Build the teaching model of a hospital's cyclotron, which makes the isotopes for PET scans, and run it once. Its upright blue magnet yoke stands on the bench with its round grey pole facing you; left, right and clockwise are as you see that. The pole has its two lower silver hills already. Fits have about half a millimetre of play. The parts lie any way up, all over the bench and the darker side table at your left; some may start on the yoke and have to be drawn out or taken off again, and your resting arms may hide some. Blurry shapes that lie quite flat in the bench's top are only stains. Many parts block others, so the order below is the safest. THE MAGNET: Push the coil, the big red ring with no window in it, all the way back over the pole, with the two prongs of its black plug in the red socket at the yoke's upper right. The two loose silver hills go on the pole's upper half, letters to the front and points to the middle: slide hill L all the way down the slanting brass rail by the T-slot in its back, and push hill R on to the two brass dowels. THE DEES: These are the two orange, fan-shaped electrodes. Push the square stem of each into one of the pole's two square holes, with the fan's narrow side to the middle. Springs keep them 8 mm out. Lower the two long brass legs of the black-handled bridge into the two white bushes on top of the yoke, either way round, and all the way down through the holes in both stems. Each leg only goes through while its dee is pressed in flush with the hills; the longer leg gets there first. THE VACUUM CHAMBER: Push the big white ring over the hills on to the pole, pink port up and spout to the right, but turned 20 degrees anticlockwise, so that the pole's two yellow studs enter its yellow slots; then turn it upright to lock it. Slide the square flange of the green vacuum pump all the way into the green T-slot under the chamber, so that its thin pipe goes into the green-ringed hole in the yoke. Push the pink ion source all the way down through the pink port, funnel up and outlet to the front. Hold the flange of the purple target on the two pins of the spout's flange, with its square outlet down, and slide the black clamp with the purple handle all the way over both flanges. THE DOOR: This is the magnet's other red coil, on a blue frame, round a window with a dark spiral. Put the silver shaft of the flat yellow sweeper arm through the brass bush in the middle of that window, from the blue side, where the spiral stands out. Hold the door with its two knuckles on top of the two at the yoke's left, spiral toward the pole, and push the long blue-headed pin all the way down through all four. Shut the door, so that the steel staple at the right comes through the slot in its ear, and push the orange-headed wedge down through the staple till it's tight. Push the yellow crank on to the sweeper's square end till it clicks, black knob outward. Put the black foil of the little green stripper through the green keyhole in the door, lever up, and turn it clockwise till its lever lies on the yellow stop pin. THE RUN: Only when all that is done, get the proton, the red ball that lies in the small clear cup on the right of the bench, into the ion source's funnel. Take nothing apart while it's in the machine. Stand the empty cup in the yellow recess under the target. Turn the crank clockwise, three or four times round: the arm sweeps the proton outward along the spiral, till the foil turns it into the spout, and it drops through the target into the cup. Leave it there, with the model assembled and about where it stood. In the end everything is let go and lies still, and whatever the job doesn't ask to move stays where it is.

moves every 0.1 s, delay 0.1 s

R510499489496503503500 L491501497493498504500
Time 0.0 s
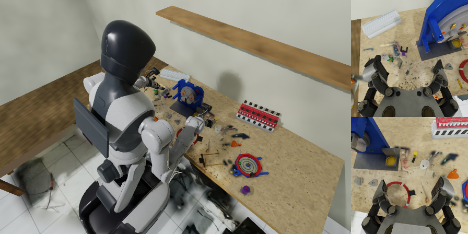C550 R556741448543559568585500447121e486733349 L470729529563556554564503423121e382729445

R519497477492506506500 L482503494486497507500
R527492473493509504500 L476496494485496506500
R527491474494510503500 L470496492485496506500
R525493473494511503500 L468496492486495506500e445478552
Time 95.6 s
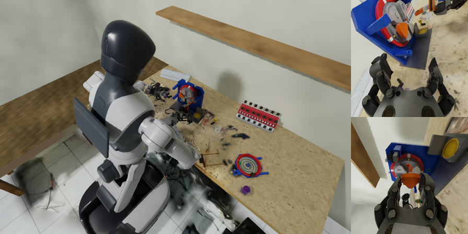C550 R525745482564505577507599488047e520723365 L485755522596517480474543414099e372707491

R502499511505499502490
R503499511504499501490
R502499509504499501490
R502499508504500501490
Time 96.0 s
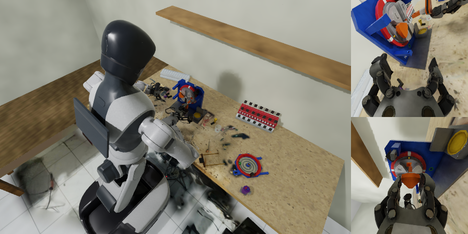C550 R525745485562502578504600494047e519724367 L485755522596517480474543414099e372707491

R502499508503500501490
R502498509503499501490
R502498508503499501490
R502498505
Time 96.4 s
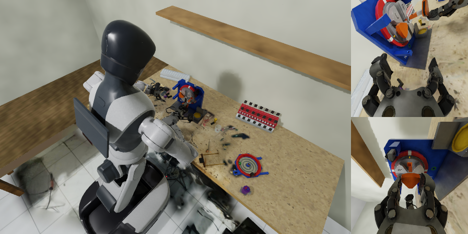C550 R525745488562500579502600499047e518724369 L485755522596517480474543414099e372707491

R501498503
R501498501
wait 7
R502500503
R504500505
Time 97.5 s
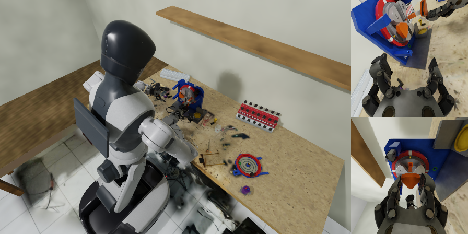C550 R526745489561499579502600500047e518724370 L485755522596517480474543414099e372707491

R504500506
R504500506
R503500505
R502499503
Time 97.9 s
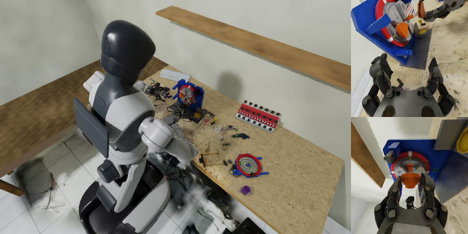C550 R528745491561499579502600500047e518724371 L485755522596517480474543414099e372707491

hold
hold
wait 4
R501501501500501500490
R501500502
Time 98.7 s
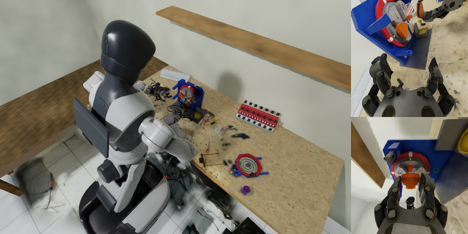C550 R528745492562499579502600500047e518724372 L485755522596517480474543414099e372707491

R501500502
hold
R501500500
R501499501
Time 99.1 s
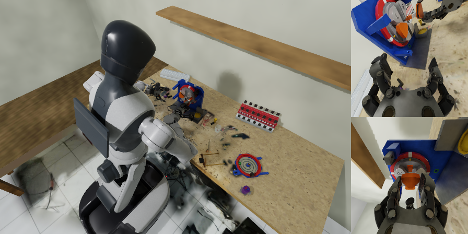C550 R528745492562499578502600500047e518724373 L485755522596517480474543414099e372707491

R502499502
R502500502
hold
hold
hold
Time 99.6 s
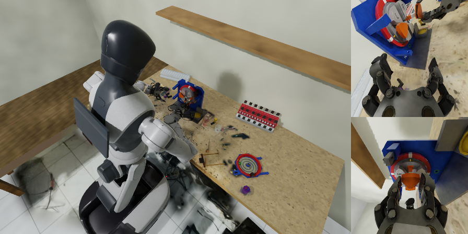C550 R529745493562499578502600500047e518724373 L485755522596517480474543414099e372707491

hold
R504500506
R508500511
R506500508
R505500507
R506500508
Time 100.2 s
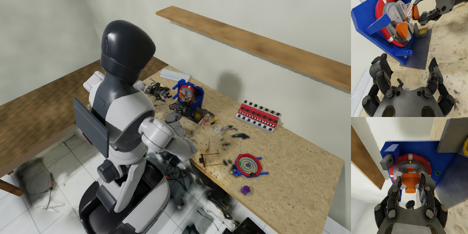C550 R531745496562499578502600500047e518723376 L485755522596517480474543414099e372707491

R506500508
R503500504
R503500503
R504500505
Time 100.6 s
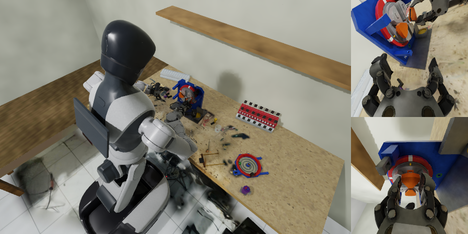C550 R533745499562499578502600500047e518723378 L485755522596517480474543414099e372707491

R504500506
R504500506
R504500505
R502500502
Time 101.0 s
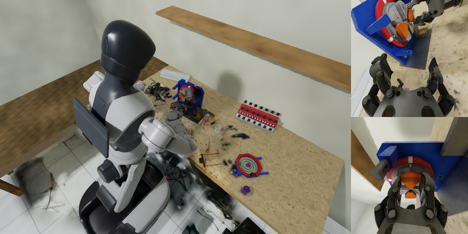C550 R535745501562499578502600500047e518722379 L485755522596517480474543414099e372707491

hold
hold
hold
R500500500500500500514
R500500500500500500511
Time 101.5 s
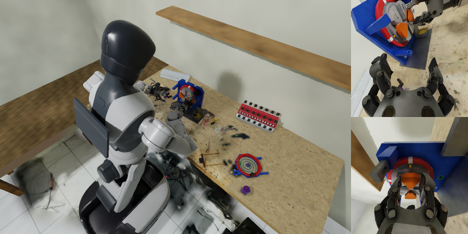C550 R535745501562499578502600500048e518722380 L485755522596517480474543414099e372707491

R500500500500500500509
hold
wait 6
R491500489
R482500478
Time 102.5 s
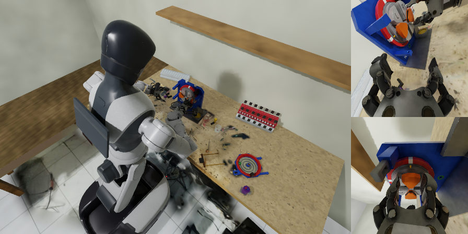C550 R535744500563498578502600500056e517723379 L485755522596517480474543414099e372707491

R479504473499502503500
R482505474499504506500
R487504476501508510500
R492504476502512513500
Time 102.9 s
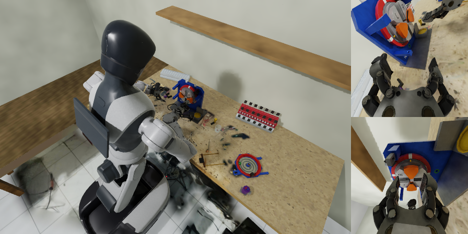C550 R528744491567502574496600501057e516725373 L485755522596517480474543414099e372707491

R495505475503513514500
R496505475503512514500
R500507472503513514500
R502506470505513514500e477511483
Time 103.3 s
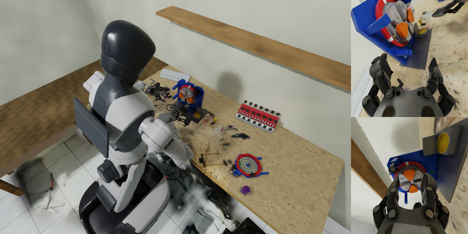C550 R528746480578513561478597507057e510728370 L485755522596517480474543414099e372707491

R503508468505513514500e473512479
R504511466505514514500
R505511466505513514500
R505511467506513513500e475507479
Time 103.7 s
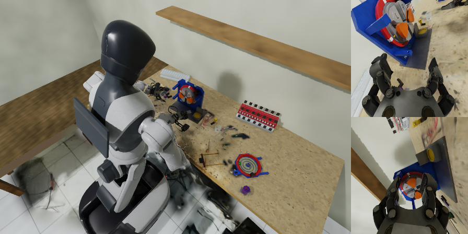C550 R530749467585525546462590520057e502732363 L485755522596517480474543414099e372707491

R506512465506513513500e470507477
R504515464506513514500
R505513465506513513500
R506513466506513513500e473501480
